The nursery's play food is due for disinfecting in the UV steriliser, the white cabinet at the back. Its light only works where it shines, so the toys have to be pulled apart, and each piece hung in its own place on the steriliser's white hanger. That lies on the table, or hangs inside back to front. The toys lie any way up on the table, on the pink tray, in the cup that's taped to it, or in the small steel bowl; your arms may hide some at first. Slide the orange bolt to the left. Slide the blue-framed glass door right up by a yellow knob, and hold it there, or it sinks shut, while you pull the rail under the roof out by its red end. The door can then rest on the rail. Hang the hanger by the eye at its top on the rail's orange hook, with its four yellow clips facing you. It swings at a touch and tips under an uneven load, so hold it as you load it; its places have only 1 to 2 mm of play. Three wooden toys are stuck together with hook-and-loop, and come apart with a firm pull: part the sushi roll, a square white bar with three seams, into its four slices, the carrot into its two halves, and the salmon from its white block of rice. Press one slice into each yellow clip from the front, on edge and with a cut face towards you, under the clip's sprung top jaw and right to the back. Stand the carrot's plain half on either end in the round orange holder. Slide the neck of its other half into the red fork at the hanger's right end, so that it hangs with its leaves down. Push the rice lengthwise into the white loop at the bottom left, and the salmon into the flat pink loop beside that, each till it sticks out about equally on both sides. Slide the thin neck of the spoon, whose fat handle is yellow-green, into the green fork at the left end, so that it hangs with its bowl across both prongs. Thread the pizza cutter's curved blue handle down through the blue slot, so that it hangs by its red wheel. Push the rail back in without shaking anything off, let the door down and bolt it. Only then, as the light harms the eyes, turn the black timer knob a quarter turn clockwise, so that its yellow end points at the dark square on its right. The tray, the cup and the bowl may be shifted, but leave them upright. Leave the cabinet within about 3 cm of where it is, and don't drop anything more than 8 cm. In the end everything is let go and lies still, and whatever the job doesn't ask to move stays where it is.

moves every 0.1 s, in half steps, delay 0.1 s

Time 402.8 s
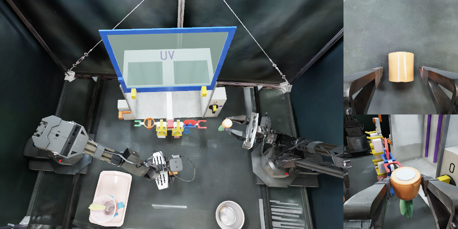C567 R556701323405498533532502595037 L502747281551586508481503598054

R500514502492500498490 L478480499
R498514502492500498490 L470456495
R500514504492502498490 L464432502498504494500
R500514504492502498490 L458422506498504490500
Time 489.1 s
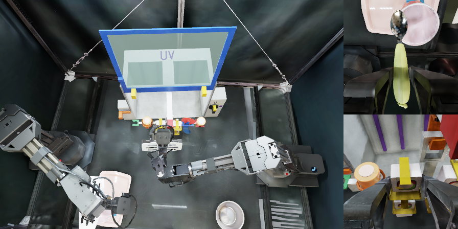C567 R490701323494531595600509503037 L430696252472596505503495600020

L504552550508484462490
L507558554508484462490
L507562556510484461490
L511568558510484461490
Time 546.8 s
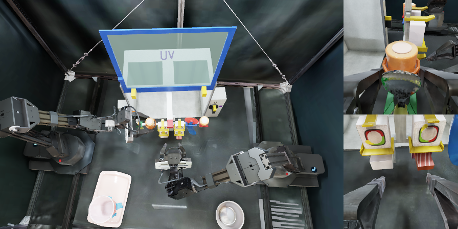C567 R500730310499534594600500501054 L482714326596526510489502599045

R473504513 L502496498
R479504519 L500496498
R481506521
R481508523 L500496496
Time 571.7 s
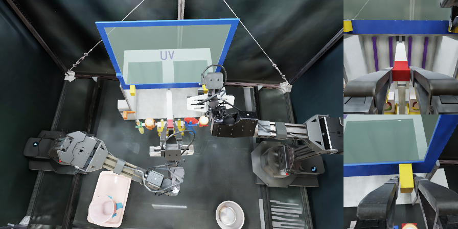C567 R532667345499552586600499502016 L501680316498499600400501498020

R498482500 L493496530
R498484500 L494496540
R498484500 L492496546
R498484500 L493496552
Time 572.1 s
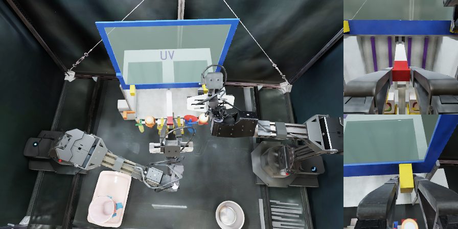C567 R532667345499552586600499502016 L501680320498499600400501498020

R498484500 L493498552
R498484500 L493498552500498500490
R498484500 L493498552
R498484500 L493496552
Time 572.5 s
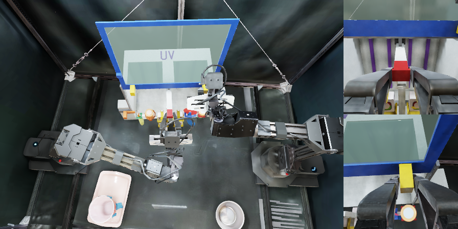C567 R532667345499552586600499502016 L501680327498499600400501498020

R498484500 L494498550
R498484500 L493498552
R498486500 L493498552
R498486500 L493500554
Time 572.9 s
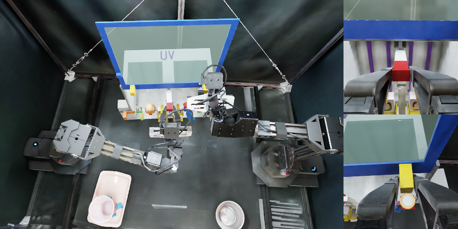C567 R532666345499552586600499502016 L500680335498499600400501498020

R498488500 L495498552
R498488500 L494500550
R498488500 L493498552
R498490500 L493500554
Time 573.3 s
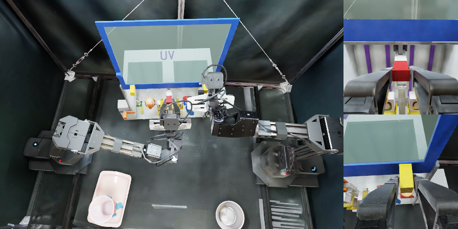C567 R532666345499552586600499502016 L500680342498499600400501498020

R498490500 L493498552500498502490
R498490500 L492500550
R498492500 L492498546
R498492500 L494500540
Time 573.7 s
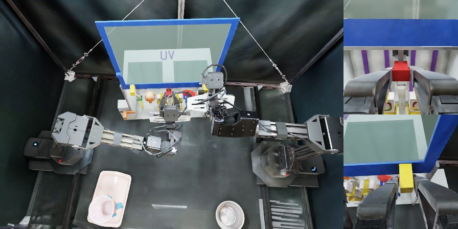C567 R532666345499552586600499502016 L500680349498499600400501498020

R498492500 L494500534
R498492500 L493500530
R498492500 L495500528
R498492500 L495500524
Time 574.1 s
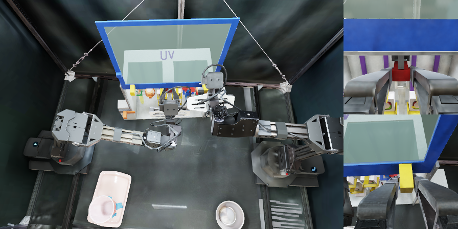C567 R532666345499552586600499502016 L500680354498499600400501498020

R498492498 L493500524
R500492500 L493500516
R498492500 L495500514
R500494500 L494500510
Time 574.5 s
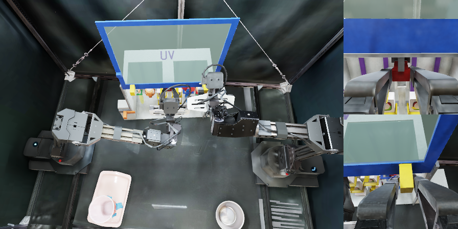C567 R532666345499552586600499502016 L500680354498499600400501498020

R500494500 L494500508
R498494500 L494500508502498500526
R498494500 L494498506502498500526
R498496500 L496498502500500500521
R498496500 L498500494
R498496500 L500500468
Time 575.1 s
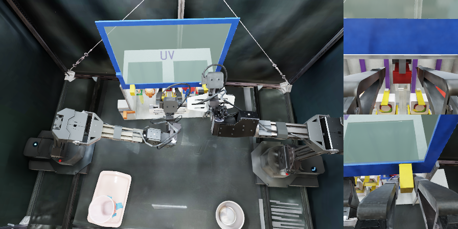C567 R532666345499552586600499502016 L499680355498499600400501498044

R498494498 L499500444
R498496500 L501500448
R498496500 L503498446
R498496500 L504498452
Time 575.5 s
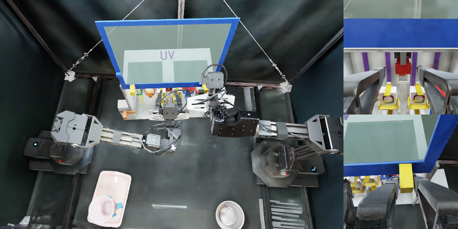C567 R532666345499552586600499502016 L499680348498499600400501498044

R498496500 L502500452
R498496500 L506502454
L506506462
R498496500 L505508470
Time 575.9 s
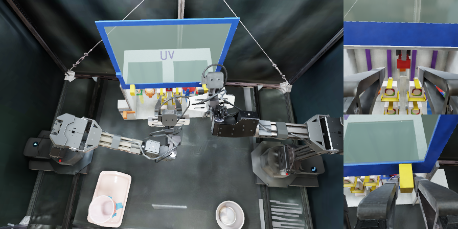C567 R532666345499552586600499502016 L499679342498499600400502498044

R498496500 L505508474
R498496500 L505508474
R498496500 L505508474
L507506474
